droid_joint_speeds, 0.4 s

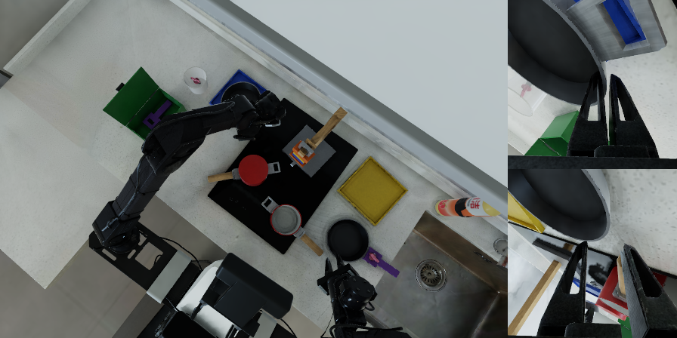R joints 24 98 -3 -62 -3 125, 258 -217 58, 54 28 -80, -83 33 -45, 26. L joints -21 126 -108 48 31 30, 454 243 80, 25 34 -91, -68 -60 -41, 3. Camera 235 47 900, 14 9 -99, 56 -83 0

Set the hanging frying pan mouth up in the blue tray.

[0.00, 0.00, 0.00, 0.00, 0.00, 0.00, 0.74, 0.04, 0.16, -0.21, 0.08, 0.13, 0.32, 1.00]
